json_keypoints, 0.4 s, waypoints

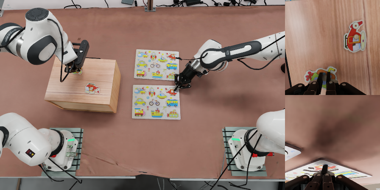R 323 -153 17, -54 54 -64, -71 -70 1, 0. L 351 383 266, -4 0 -100, -98 18 4, 12. Camera -52 39 1041, 31 2 -95, 0 -100 -2
{"right": {"points": [387.5, -217.9, 94.5, 329.8, -145.9, 17.1, 315.6, -159.9, 17.2]}, "left": {"points": [355.6, 382.6, 385.5, 335.0, 385.7, 266.2, 366.6, 379.9, 265.0]}}

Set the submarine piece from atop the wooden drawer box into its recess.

{"right": {"points": [391.9, -210.7, 74.4, 334.7, -137.9, -2.7, 320.4, -151.9, -2.6]}, "left": {"points": [316.0, 281.2, 395.7, 305.6, 278.7, 275.7, 325.5, 282.7, 275.6]}}
